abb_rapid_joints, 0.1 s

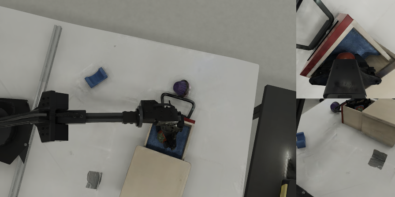R joints 16 50 -40 -13 83 -20, 451 91 60, 0 -21 -98, 60 -78 17, 39. Camera 427 -8 1030, -4 19 -98, 97 24 0
MoveAbsJ [15.7,49.7,-39.8,-12.7,83.3,-20.2], vmax, fine, tool0;
g_MoveTo 38.6;

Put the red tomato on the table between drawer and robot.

MoveAbsJ [16.6,48.4,-43.7,-12.6,88.3,-20.4], vmax, fine, tool0;
g_MoveTo 0.0;
